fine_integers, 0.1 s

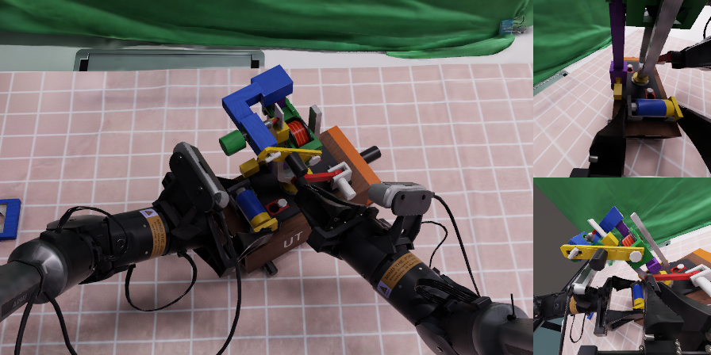R 385 -27 138, 73 66 -16, 41 -62 -67, 15. L 388 52 92, 47 -72 -51, -84 -54 0, 71. Camera -1 14 861, 49 1 -87, 3 -100 0
38542,-2728,13824,-18983,28,-11886,1500,38821,5245,9212,20904,-11391,12008,7105

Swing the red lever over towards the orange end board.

38908,-3748,15174,-18330,1277,-11071,1050,38822,5246,9212,20904,-11390,12008,6412
